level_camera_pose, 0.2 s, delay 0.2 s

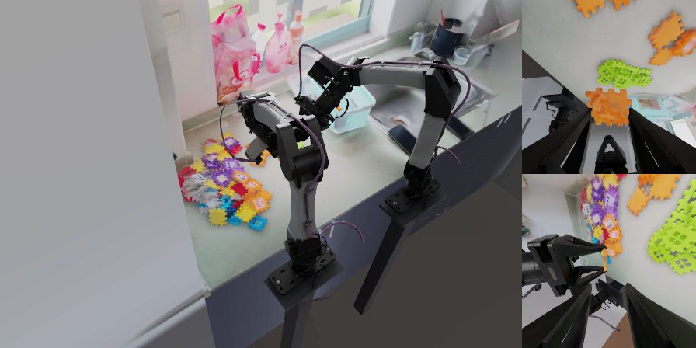R 139 882 924, -59 71 -37, 62 70 36, 44. L 77 927 895, 45 85 26, -48 -2 88, 47. Camera 1093, 1 76 65, 100 -1 0
R535721481441571463562570536044 L519732474545585526452498588047

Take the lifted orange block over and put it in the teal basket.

R529727478441572464563569535044 L521731475548583529448500586001
